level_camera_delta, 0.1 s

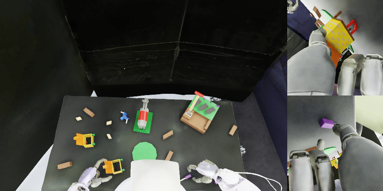R 293 1240 150, -42 89 -15, 38 3 -92, 34, tips -42 -81 196, -38 -121 194, -18 -81 94, 4 -77 91, 19 -89 78. L -201 1225 168, 76 60 22, -37 13 92, 84, tips -57 56 197, -56 154 196, -19 77 97, 5 76 97, 19 85 80. Camera 1285, 1 88 48, 100 -1 0

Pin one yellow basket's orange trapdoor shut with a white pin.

R499503499499499502497t500500500i500501500 L502501501500502500502t500500500i500499500
